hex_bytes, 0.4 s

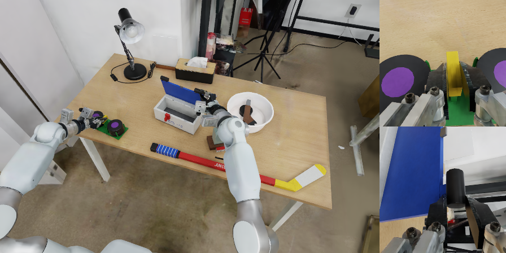R 54 727 752, -32 23 92, 16 -94 29, 20. L -431 882 730, 38 56 74, 89 1 -46, 12. Camera 952, 0 79 61, 100 0 0

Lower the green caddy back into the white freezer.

800800800800800800FFFA70802631802882800FFF
